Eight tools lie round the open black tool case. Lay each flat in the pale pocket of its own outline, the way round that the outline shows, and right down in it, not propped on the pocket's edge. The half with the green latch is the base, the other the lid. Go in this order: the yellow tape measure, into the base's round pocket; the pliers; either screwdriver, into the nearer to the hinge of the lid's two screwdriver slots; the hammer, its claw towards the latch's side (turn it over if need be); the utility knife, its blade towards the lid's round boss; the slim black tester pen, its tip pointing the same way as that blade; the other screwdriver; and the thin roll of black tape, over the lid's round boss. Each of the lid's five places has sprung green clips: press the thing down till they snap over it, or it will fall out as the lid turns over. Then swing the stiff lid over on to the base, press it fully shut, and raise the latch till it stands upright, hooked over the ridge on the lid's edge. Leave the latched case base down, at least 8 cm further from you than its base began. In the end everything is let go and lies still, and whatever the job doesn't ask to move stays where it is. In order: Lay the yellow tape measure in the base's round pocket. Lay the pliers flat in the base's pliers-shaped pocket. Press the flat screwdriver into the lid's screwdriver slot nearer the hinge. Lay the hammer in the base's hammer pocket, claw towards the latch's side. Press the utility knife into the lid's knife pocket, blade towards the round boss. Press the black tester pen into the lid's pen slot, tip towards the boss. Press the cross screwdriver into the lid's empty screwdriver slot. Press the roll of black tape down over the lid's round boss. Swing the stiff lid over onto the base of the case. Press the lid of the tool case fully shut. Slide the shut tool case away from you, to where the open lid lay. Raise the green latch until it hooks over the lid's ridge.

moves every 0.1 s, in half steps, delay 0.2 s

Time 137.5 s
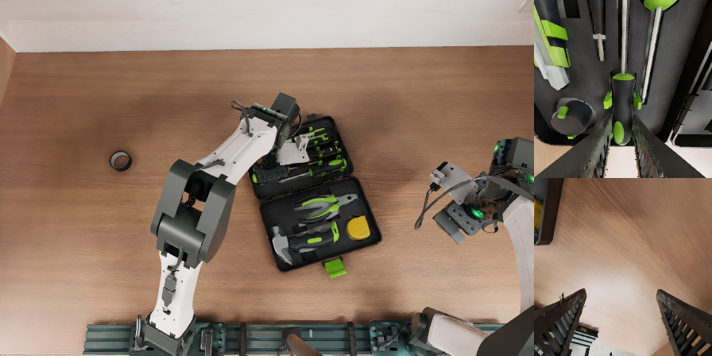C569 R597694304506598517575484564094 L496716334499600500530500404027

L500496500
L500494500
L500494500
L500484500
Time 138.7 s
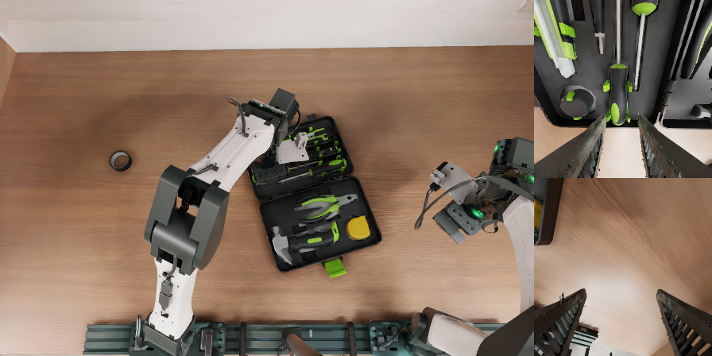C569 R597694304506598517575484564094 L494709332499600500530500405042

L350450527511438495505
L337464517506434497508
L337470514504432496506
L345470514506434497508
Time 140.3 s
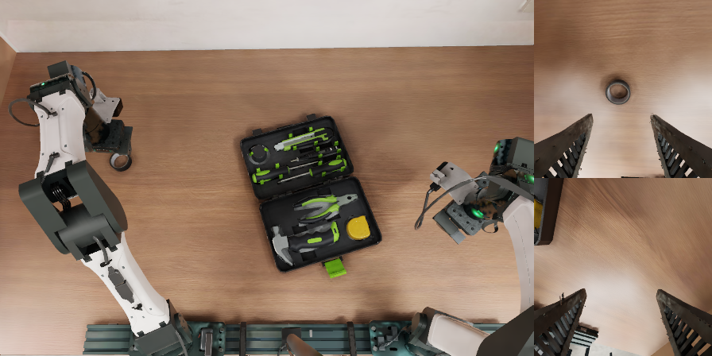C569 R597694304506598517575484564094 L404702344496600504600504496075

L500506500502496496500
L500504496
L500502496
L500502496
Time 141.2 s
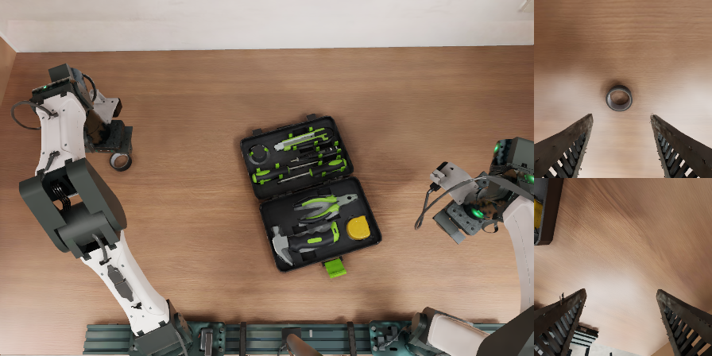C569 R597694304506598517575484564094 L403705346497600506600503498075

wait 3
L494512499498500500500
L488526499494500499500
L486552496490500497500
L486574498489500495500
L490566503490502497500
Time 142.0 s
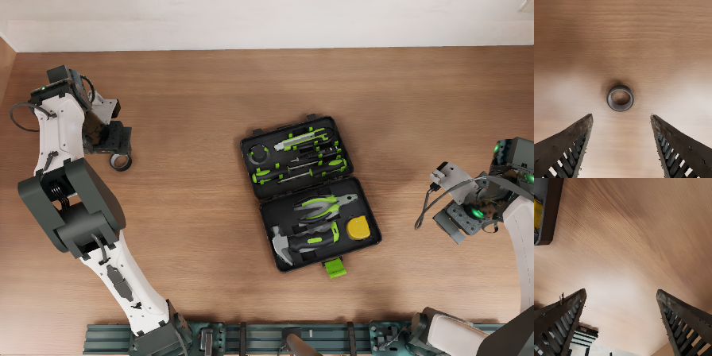C569 R597694304506598517575484564094 L402707345498600505600502500075

L493552505492502497500
L495526509
L494508513
L492496515504504502500
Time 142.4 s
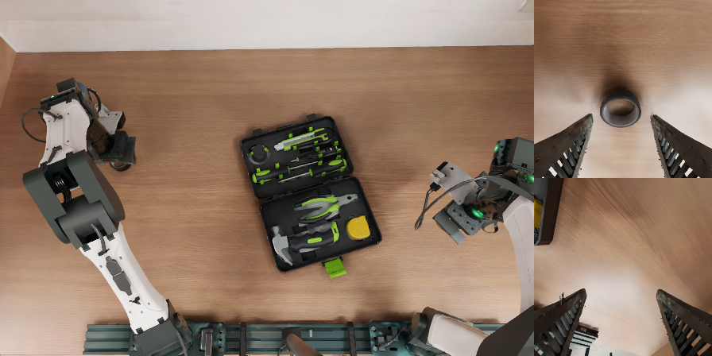C569 R597694304506598517575484564094 L402718343501600498600499501075

L492494515506504503500
L494494515506504503500
L495496509
L497496506
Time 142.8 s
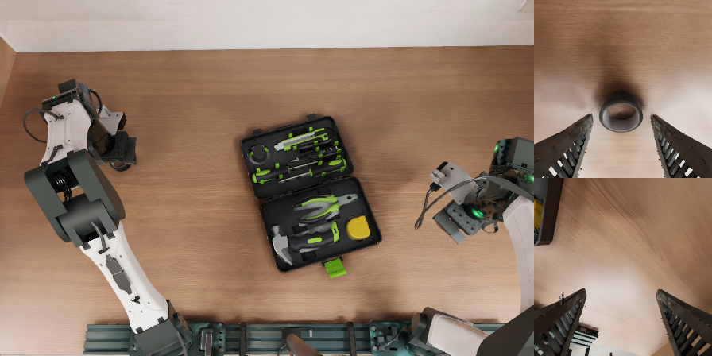C569 R597694304506598517575484564094 L401719344501600498600499501075

hold
hold
hold
hold
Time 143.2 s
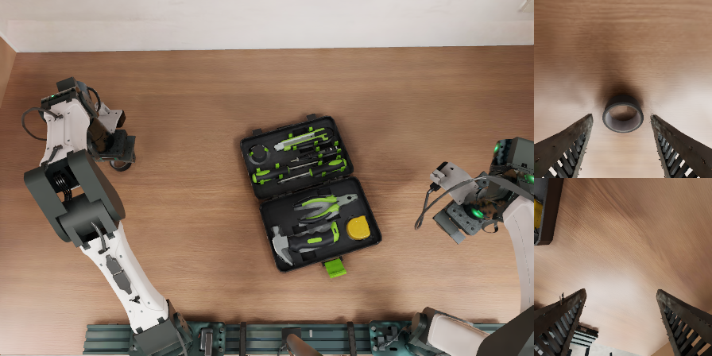C569 R597694304506598517575484564094 L401718345500600500600500500075

L500502500498498500460
L500502500498498500460
L500502498498498500460
L502502496498500500460
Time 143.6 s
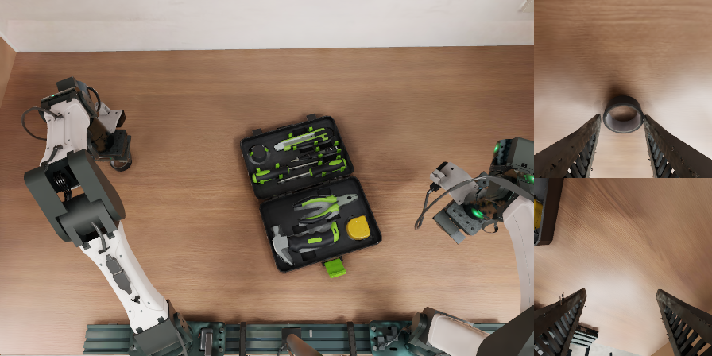C569 R597694304506598517575484564094 L401718345500600500600500499052

L502502496498500500460
L502502496498500500460
L502502496
hold
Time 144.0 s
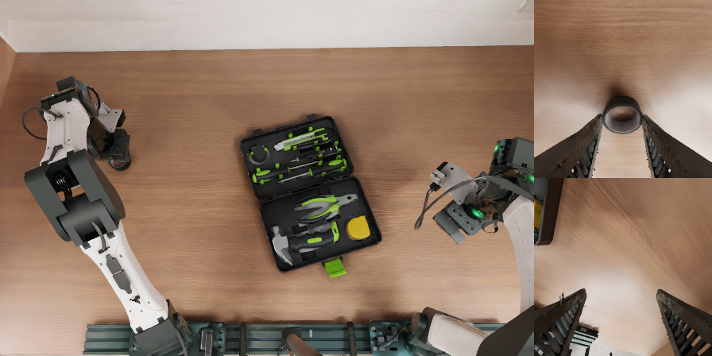C569 R597694304506598517575484564094 L401718346500600500600500499050

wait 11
L500490496
L500478496
L508446501500502500490
L513416506502506502490
L539408525511522505490
L568410540519536506490
L611422537517554506490
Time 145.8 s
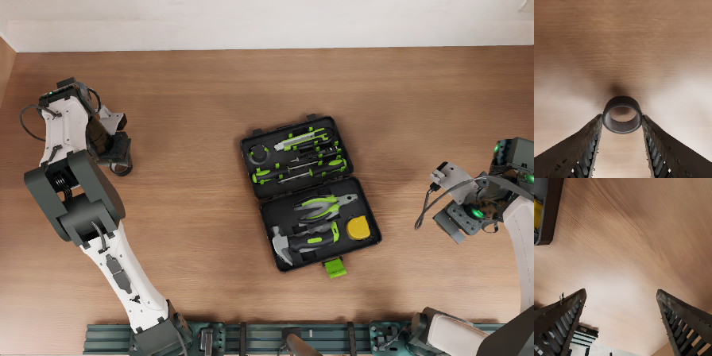C569 R597694304506598517575484564094 L403715341503600493600497499050

L632436529516566504490
L640450524514572504490
L638456526514572502490
L644454527516574502490
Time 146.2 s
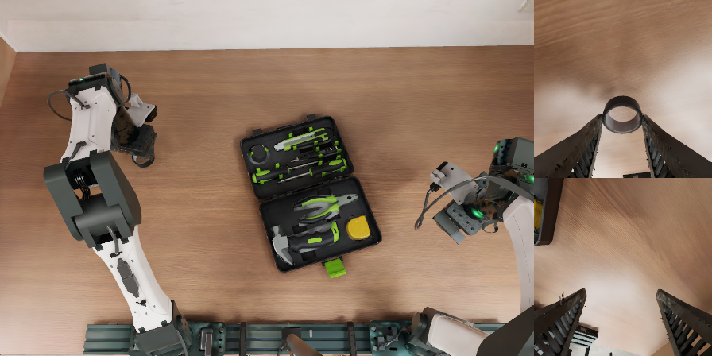C569 R597694304506598517575484564094 L422709344502600495596497473050

L650452529518578500490
L650450527516578500490
L646452529516576500490
L639450532518572500490
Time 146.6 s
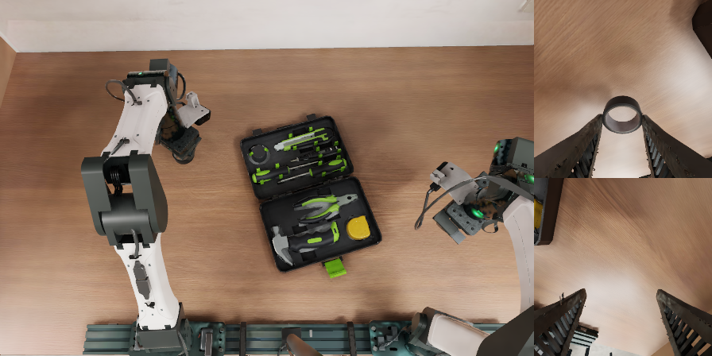C569 R597694304506598517575484564094 L444708346501600495581496442050

L639450536518572498490
L628468529514564498490
L616490523510554499490
L589514510506536501490
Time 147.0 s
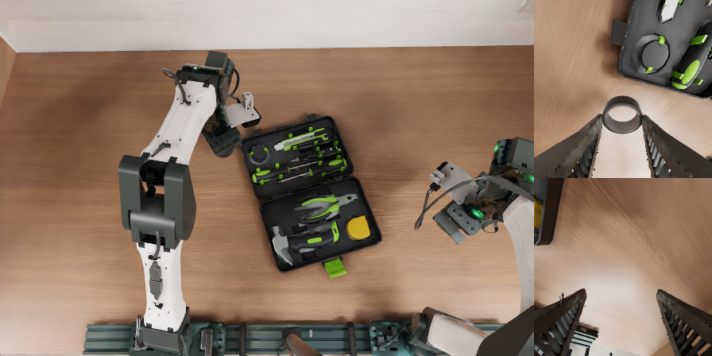C569 R597694304506598517575484564094 L469704349501600500553499415050

L572524504504522500490
L548518505506512499490
L531514510506506499490
L513508506
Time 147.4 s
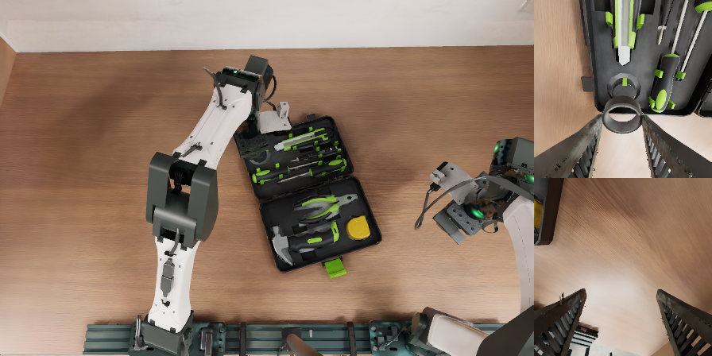C569 R597694304506598517575484564094 L486706348501600500533500405050

L507504507
L507502509
L507500509
L507500511
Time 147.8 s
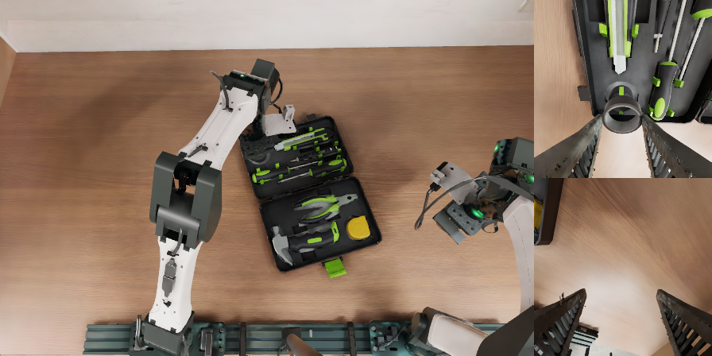C569 R597694304506598517575484564094 L489708348502600501530500405050

L507500509
L505498509
L503496508
L501494506
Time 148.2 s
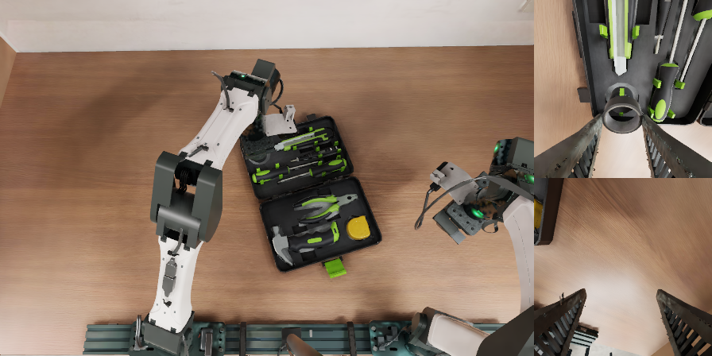C569 R597694304506598517575484564094 L489708348502600501530501405050

L501494508
L503494506
L503494506
L502494504
L502496504
hold
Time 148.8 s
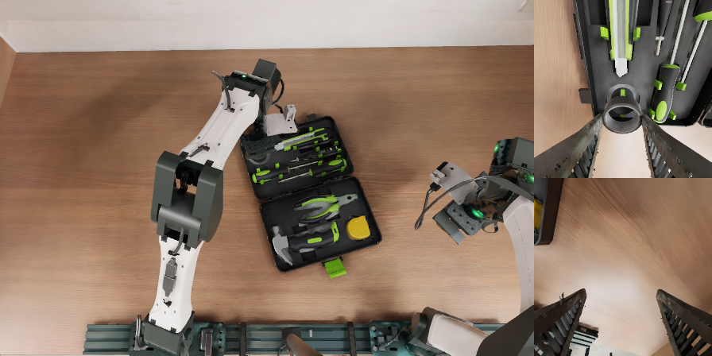C569 R597694304506598517575484564094 L490708349502600502530501405050

hold
hold
hold
L502500500
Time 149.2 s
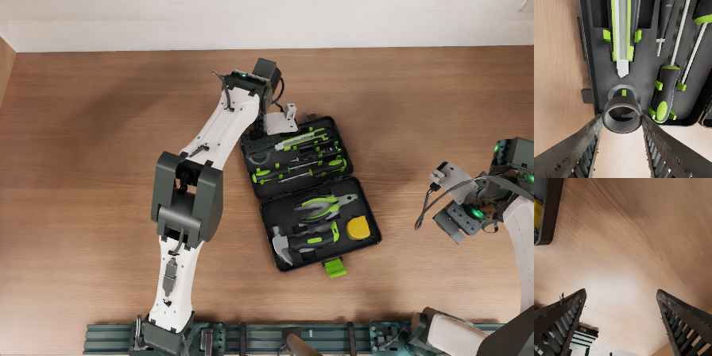C569 R597694304506598517575484564094 L490708349502600503530502405050

L502498500502502500490
L504500500
L504500500
L502502498
hold
L500512496498502502490
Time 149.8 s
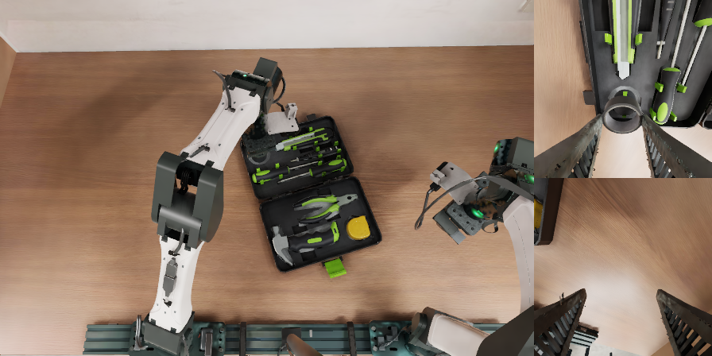C569 R597694304506598517575484564094 L490708350502600504530503405050

L498520496496502502490
L499528494494502501490
L497532492492502503490
L497526492492502503490
L497518494494502501490
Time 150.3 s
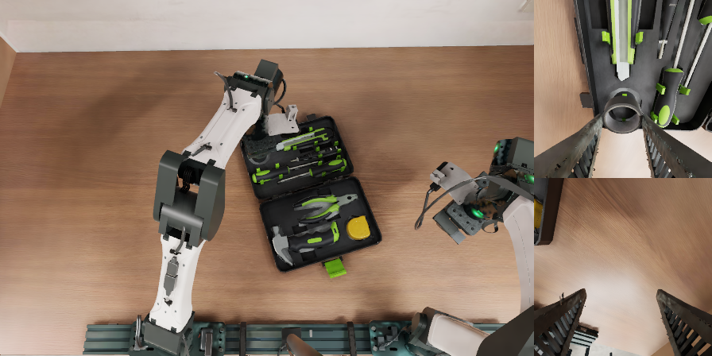C569 R597694304506598517575484564094 L490710350502600503529502404050

L497516494
L497516492
L499522494
L498530496
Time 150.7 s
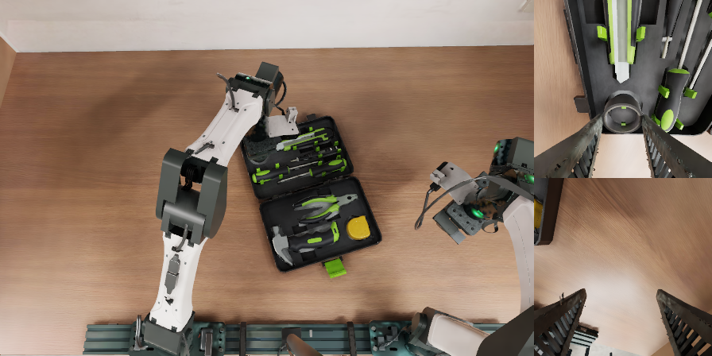C569 R597694304506598517575484564094 L490712350501600501529501404050

L499534494494502501490
L497534494494502501490
L497526494494502501490
L497516494
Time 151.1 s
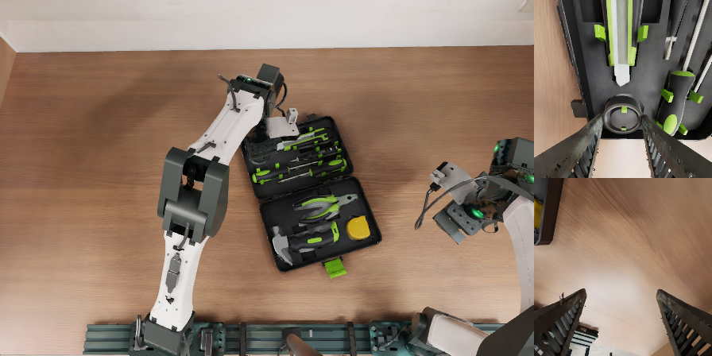C569 R597694304506598517575484564094 L491715350500600500529500404050

L497510494
L497510494
L497510494
L497510494
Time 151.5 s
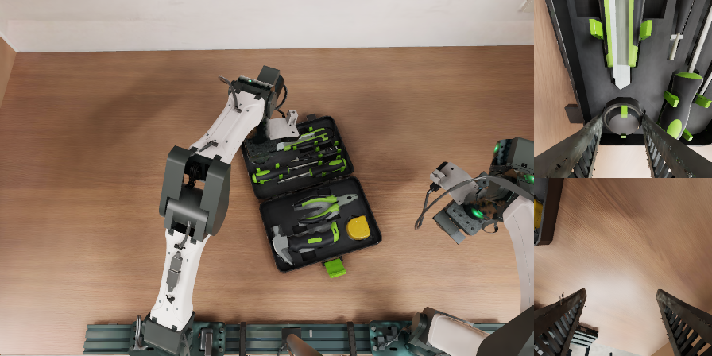C569 R597694304506598517575484564094 L491716350500600499529499404050

L497510494
L497510494
L497510494
L497510494
L497508494
L497510494
L497510494
L498504498498500500490
L500500500500500500490
L502500500500500500514
L500500500500500500513
L500500500500500500511
L500494502
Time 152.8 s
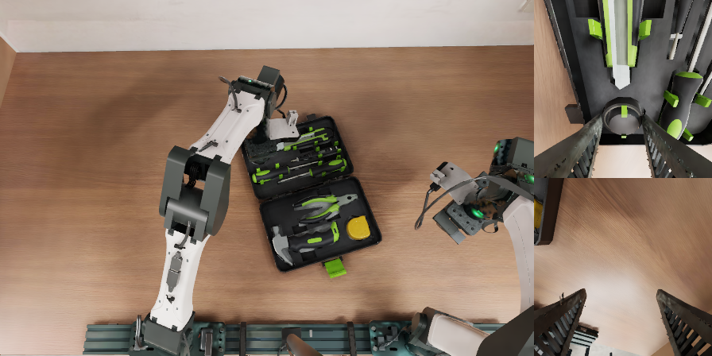C569 R597694304506598517575484564094 L491717350500600499528499404056

L502490502
L502490502
L502480502504498498500
L500470502506498499500
L500444504508498497500
L500418504513498495500
L501396506513492493500
L503374512515488494500
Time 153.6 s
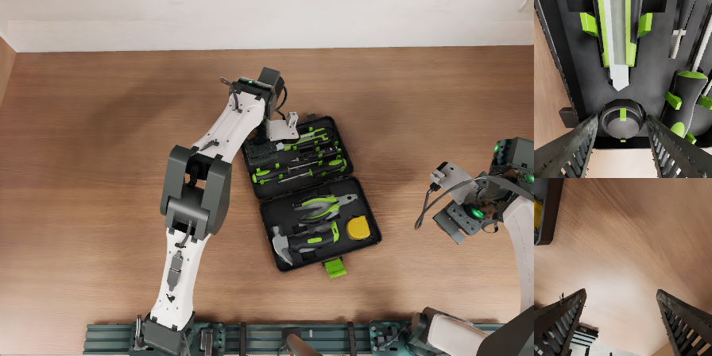C569 R597694304506598517575484564094 L490717349500600498528498404062

L505382529516458488500
L503398541516430482500
L497422544511398477493
L491442543503376472493
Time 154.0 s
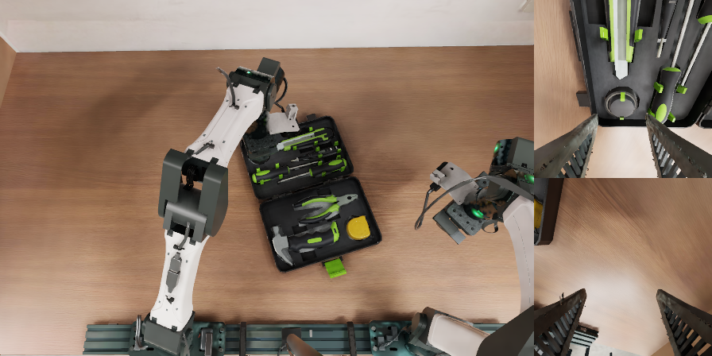C569 R597694304506598517575484564094 L490708350500600499535499406062

L491458541497366471493
L495474540490360469500
L498484536485364470495
L498486534481366470500
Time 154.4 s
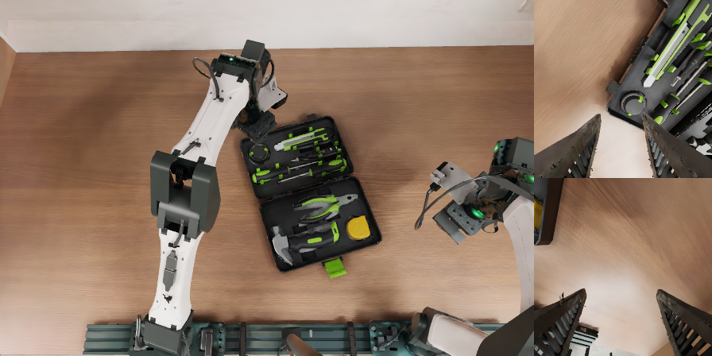C569 R597694304506598517575484564094 L488702356508600505574497433054

L498490532481376472495
L499492530483386472500
L500498520486416478500
L502502514492442483500
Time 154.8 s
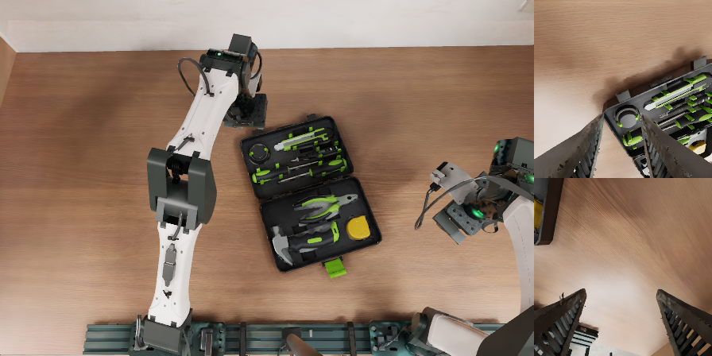C569 R597694304506598517575484564094 L487704361517598505598483497047

L503500506493466489500
L502498498495480493500
L500492500497486494500
L500490500499490494500
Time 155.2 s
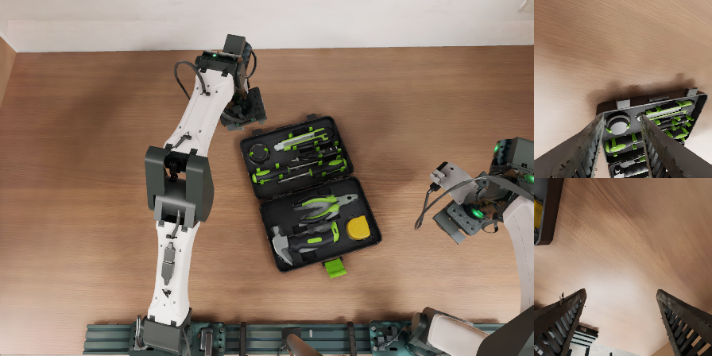C569 R597694304506598517575484564094 L487706363522597506595478523047

L500490500498492496500
L498488500498494496500
L498488502500494496500
L498488502
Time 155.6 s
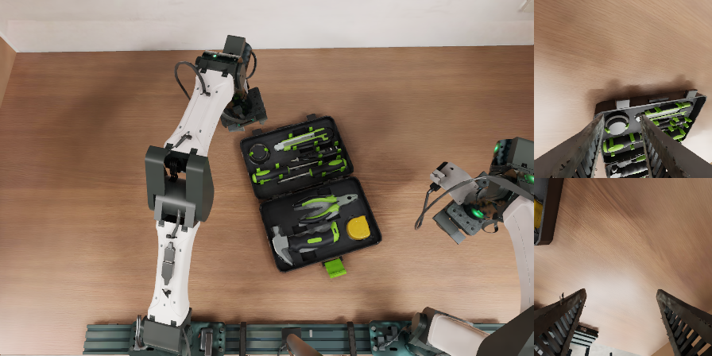C569 R597694304506598517575484564094 L488706363522597505594477527047

L500488500
L502490500
L502490500
L502490500
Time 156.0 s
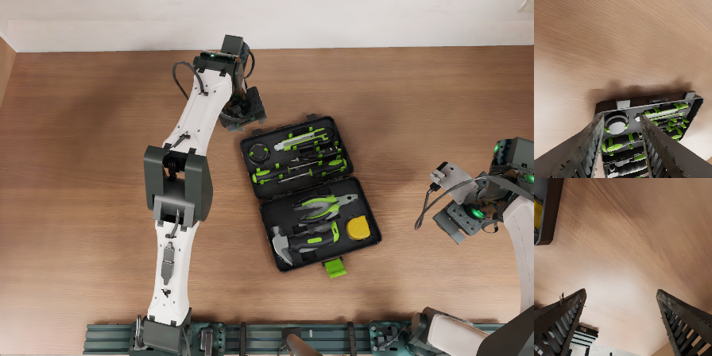C569 R597694304506598517575484564094 L487706363524597505593476529047

L500490500
L504500500
L506510501
L510528503
L516540504
L516540502502500500495
